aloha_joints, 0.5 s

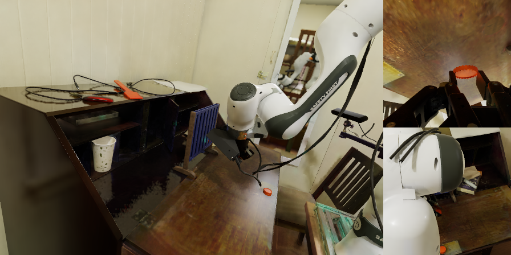R joints -34 2 23 -147 -62 136 160, 417 -189 88, -3 -60 -80, 87 -41 27, 30. Camera 344 588 430, 33 -89 -33, -90 -39 16
[-0.596, 0.034, 0.396, -2.560, -1.076, 2.379, 2.787, 0.34]

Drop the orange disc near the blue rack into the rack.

[-0.617, -0.214, 0.285, -2.653, -0.758, 2.649, 2.739, 0.01]
